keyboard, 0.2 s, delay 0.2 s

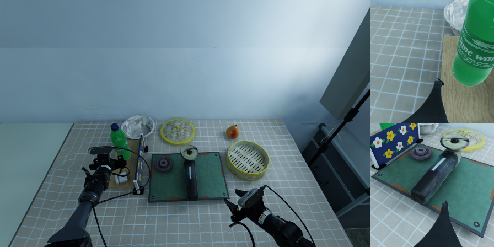R 189 719 325, -54 43 72, 80 0 60, 54. L -318 737 509, -12 55 82, 99 1 14, 71. Camera 925, 1 71 71, 100 -1 0

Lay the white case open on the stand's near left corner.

L> a3 f1 s5 k1 q2 l3 x1
